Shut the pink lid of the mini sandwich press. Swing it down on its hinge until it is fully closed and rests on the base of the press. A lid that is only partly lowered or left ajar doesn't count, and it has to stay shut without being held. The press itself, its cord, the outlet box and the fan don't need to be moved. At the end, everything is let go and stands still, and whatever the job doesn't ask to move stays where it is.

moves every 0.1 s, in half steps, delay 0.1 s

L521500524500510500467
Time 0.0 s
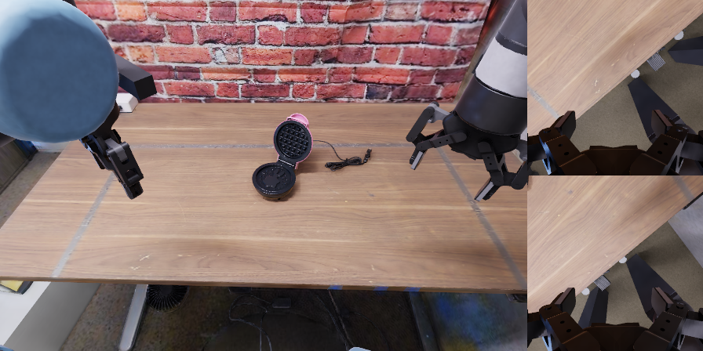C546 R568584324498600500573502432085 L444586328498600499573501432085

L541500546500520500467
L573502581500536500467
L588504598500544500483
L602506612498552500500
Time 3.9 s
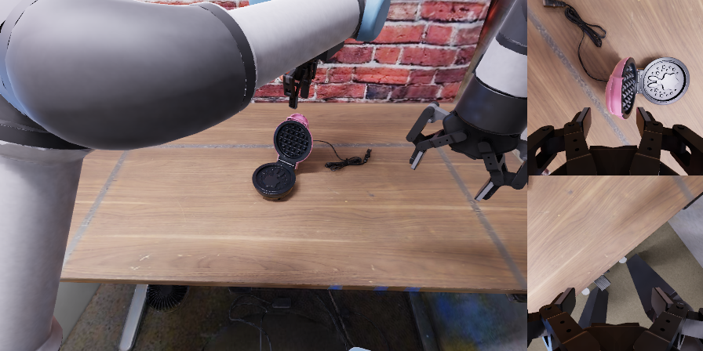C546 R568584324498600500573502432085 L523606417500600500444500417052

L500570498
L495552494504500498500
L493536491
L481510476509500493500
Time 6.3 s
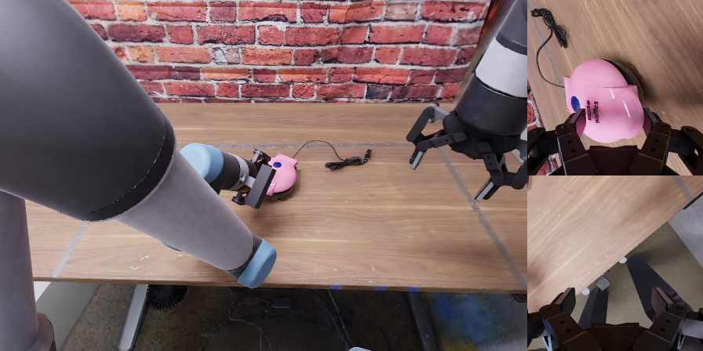C546 R568584324498600500573502432085 L500643381538575554457566439063

L498496502
L498496502
L498496504
L498496504
L498496504
L500496502
L500496502
L500496502
L498496502
L500496502
L500496502
L498488500502498500522
L496480496504498500522
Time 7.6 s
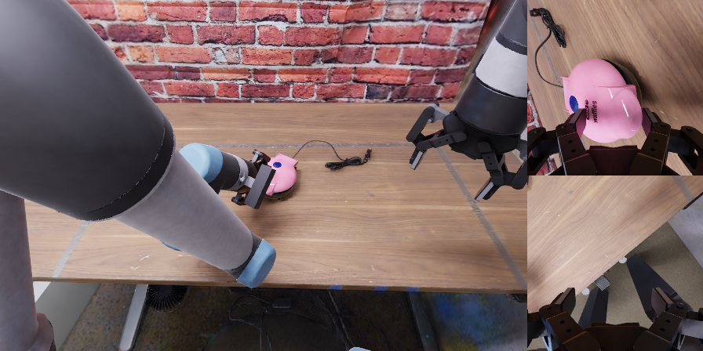C546 R568584324498600500573502432085 L499643381538575555458567439063

L488460483504498500522
L481444472502500500509
L478416466
L479402470
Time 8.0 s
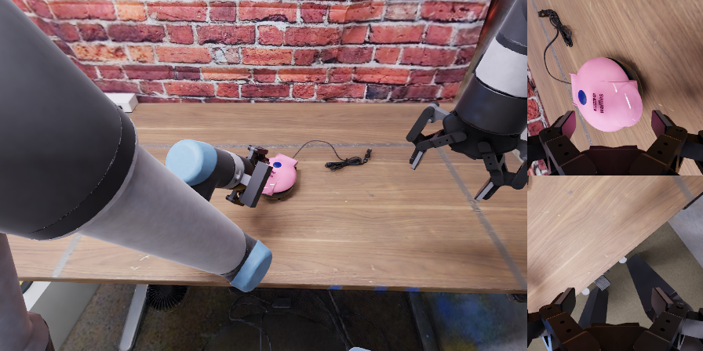C546 R568584324498600500573502432085 L497636378537574556458567439085

L486406477
L488422483
L495456492
L498478498
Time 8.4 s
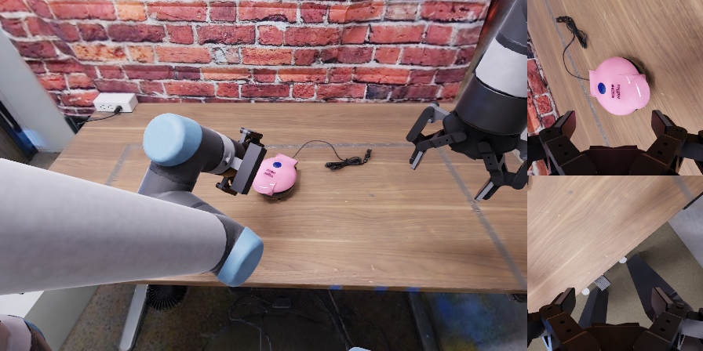C546 R568584324498600500573502432085 L494621374537574556458567439085

L502496502
hold
hold
hold
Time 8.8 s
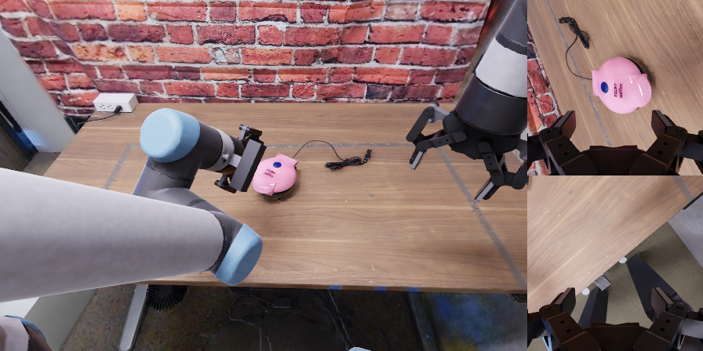C546 R568584324498600500573502432085 L494620374538574556458567439085

hold
hold
hold
hold
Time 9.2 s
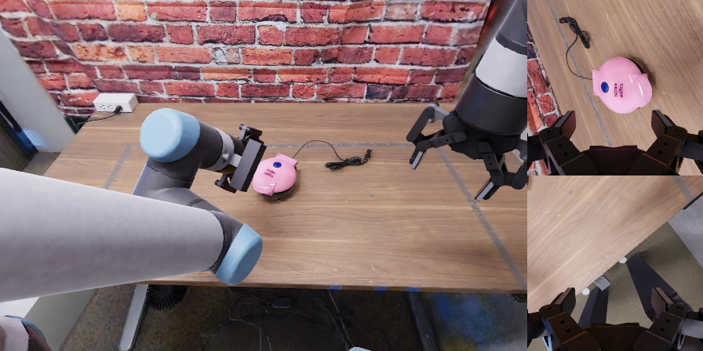C546 R568584324498600500573502432085 L494620374538574556458567439085

hold
hold
hold
hold
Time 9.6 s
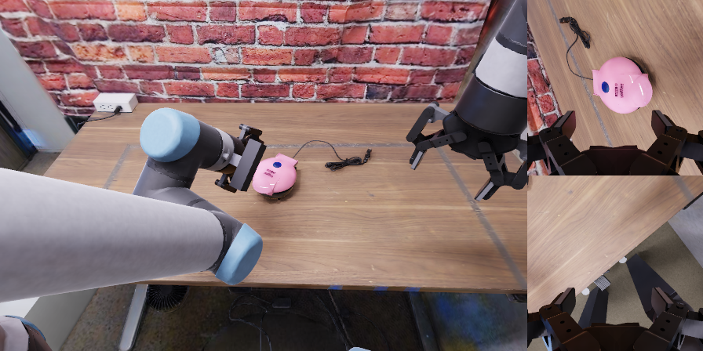C546 R568584324498600500573502432085 L494620374538574556458567439085

done
